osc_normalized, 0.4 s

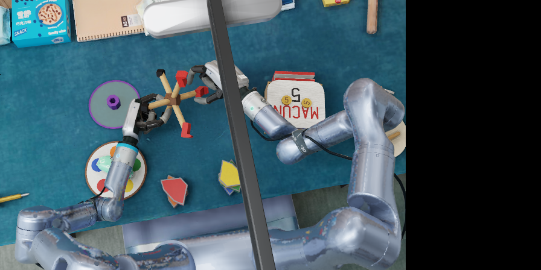R 429 1 157, -9 83 -55, 94 25 23, 36, tips -10 99 122, -23 126 146, -30 85 92, -45 83 82, -60 78 70. L 409 69 122, 15 -95 29, 98 10 -17, 14, tips -3 96 109, 16 109 140, 19 66 66, 34 65 59, 50 71 53. Camera -5 43 1221, 28 -4 -96, -15 -99 0

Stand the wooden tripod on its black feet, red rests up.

[-0.007, 0.079, -0.059, -0.017, 0.019, -0.028, 0.28, 0.000, 0.000, 0.000, 0.000, 0.000, 0.000, 0.000, 0.000, 0.000, 0.000, 0.000, 0.000, 0.000, 0.000, 0.000, -0.001, -0.003, -0.002, 0.006, 0.003, -0.003, 1.00, 0.000, 0.000, 0.000, 0.000, 0.000, 0.000, 0.000, 0.000, 0.000, 0.000, 0.000, 0.000, 0.000, 0.000, 0.000]
